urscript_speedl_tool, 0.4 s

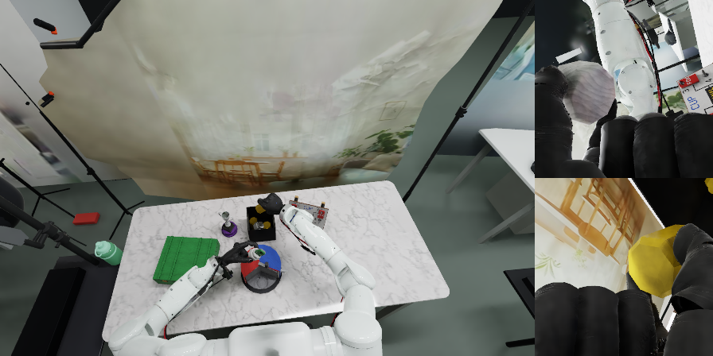R -42 1084 685, -49 84 26, 47 50 -73, 42, tips -2 -109 204, -2 -166 202, -9 -122 125, 3 -126 100, 12 -120 79. L -84 1006 395, 87 -37 -33, 42 19 89, 44, tips -30 111 221, -23 164 202, -22 124 120, -8 125 110, 5 126 101. Camera 1296, -2 78 62, 100 3 0

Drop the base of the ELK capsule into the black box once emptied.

speedl(in_tool([0.011, 0.011, 0.031, -0.03, 0.01, 0.04]), a=5) # right
rq_move(181) # right
set_thumb([0.000, 0.000, 0.000]) # right
set_index([0.000, 0.000, 0.000]) # right
set_middle([0.000, 0.000, 0.000]) # right
set_ring([0.000, 0.000, 0.000]) # right
set_little([0.000, 0.000, 0.000]) # right
speedl(in_tool([0.000, 0.000, 0.000, 0.00, 0.00, 0.00]), a=5) # left
rq_move(174) # left
set_thumb([0.000, 0.000, 0.000]) # left
set_index([0.000, 0.000, 0.000]) # left
set_middle([0.000, 0.000, 0.000]) # left
set_ring([0.000, 0.000, 0.000]) # left
set_little([0.000, 0.000, 0.000]) # left
